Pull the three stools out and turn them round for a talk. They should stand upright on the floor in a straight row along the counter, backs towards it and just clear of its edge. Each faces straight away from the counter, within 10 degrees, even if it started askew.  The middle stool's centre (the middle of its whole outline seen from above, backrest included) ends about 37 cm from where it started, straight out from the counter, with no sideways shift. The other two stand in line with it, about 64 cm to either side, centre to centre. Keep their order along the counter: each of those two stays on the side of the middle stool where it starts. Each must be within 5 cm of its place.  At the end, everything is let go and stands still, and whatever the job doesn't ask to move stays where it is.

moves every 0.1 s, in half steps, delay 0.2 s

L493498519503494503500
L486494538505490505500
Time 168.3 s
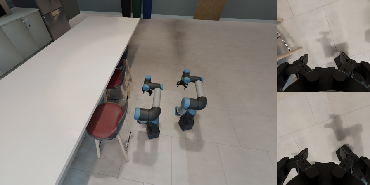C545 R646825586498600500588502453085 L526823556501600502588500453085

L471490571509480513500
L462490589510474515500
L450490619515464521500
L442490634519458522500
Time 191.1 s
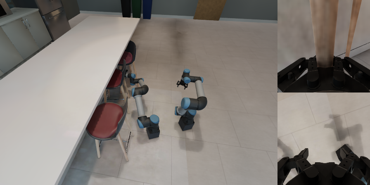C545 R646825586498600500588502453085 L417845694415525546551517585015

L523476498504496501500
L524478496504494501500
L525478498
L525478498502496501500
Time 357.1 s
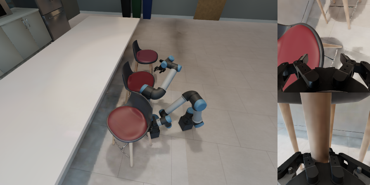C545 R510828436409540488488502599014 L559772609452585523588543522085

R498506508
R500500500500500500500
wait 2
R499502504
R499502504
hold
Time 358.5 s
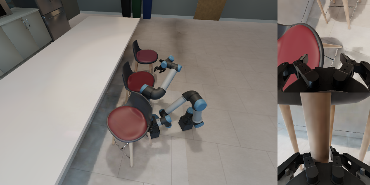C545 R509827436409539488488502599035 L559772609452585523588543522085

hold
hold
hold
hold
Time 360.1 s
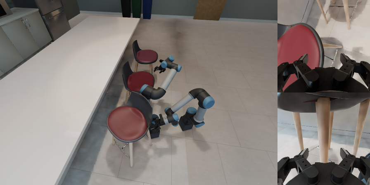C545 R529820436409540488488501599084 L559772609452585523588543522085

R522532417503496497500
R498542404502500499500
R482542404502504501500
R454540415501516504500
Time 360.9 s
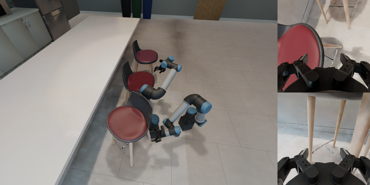C545 R525830409408539498498499600084 L559772609452585523588543522085

R405556421494538513500
R404562423487530517500
R402566425485524519500
R415562438484516514500
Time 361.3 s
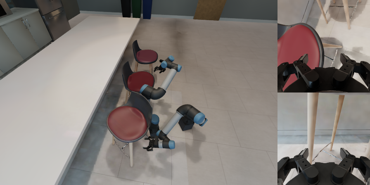C545 R507840395408532521522500597084 L559772609452585523588543522085

R430556451485512510500
R453542467490508508500
R465534474492506506500
R485518488
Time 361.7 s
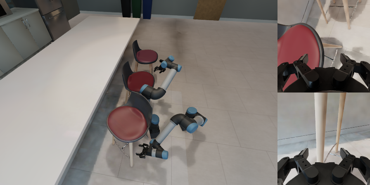C545 R491851384408525529533513594084 L559772609452585523588543522085

R494510492
R501504498
hold
R502504499
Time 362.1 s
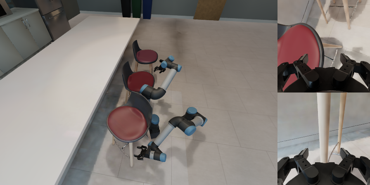C545 R489853383408525530534515593084 L559772609452585523588543522085

R502504499
R502504499
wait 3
R486506505
R470510511
R448516517
R436518522
R432518521
R437516521500498500500
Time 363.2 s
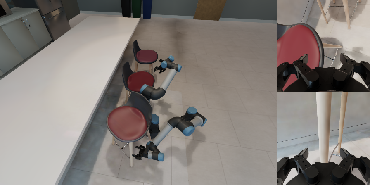C545 R483855385408525530534515593084 L559772609452585523588543522085

R448512515500498500485
R459510514500498500485
R473506509500500500472
R482504506500500500485
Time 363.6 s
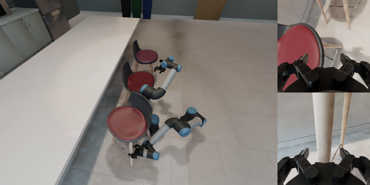C545 R472858388407525529533515593076 L559772609452585523588543522085

R491500504500500500460
R495500503500500500460
R496500501502500501460
R498498501502500501472
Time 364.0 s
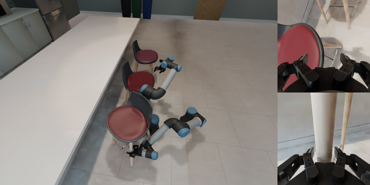C545 R470858389407525529533515593049 L559772609452585523588543522085

R498498501500500500487
hold
R498494499
R498494501
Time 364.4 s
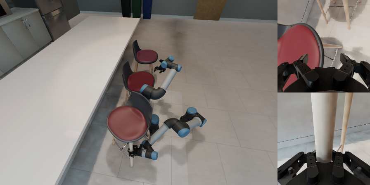C545 R470859389408525529533515593015 L559772609452585523588543522085

R498494501
R498492501
R498494501
R498494501
R498492501
R498494501
R498494501
R498492501
R498494501
R498494501
R498492501
R498494501
R498494501
R498492501
R498494501
R498494501
R498492501
R498494501
R498494501
R498492501
R498494501
R498494501
R498492501
R498494501
R498494501
R498492501
R498494501
R498494501
R498492501
R500494500
R501494498499502502500
R503492495
R506492491
R512494487
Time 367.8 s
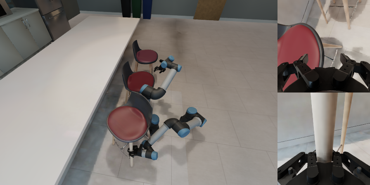C545 R470859389408525529534515593015 L559772609452585523588543522085

R513494483500502500500
R516492479
R517490475
R520492472498500499500
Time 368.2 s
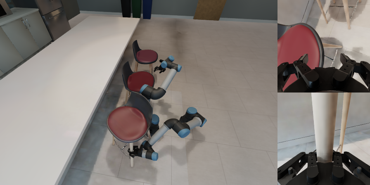C545 R471859388408525531535515592015 L559772609452585523588543522085

R520492470
R523490469498500499500
R523488469
R521488466500500500500
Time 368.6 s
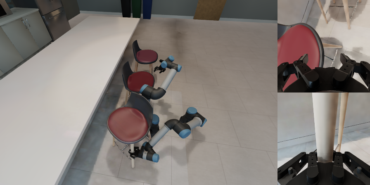C545 R473859386409525533537515592015 L559772609452585523588543522085

R521486466
R521486466
R523488469
R521486468498498499500
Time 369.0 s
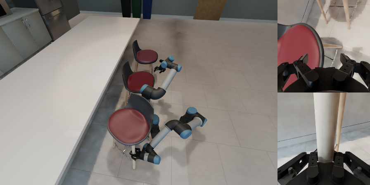C545 R477859381409526534538514591015 L559772609452585523588543522085

R521486468
R521486468
R521486468
R523484469
